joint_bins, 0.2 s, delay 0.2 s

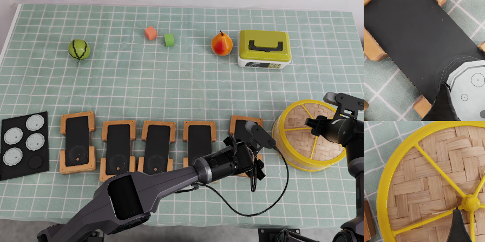R joints -19 80 -54 3 42 4, 310 -417 140, 45 -17 -88, -37 -93 0, 43. L joints -66 132 -114 13 52 -24, 246 -205 65, 27 -32 -91, -77 -64 0, 53. Camera 9 -4 872, 40 -1 -91, -1 -100 1

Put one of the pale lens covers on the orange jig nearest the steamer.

129 134 129 128 121 129 107 129 130 130 128 123 128 102
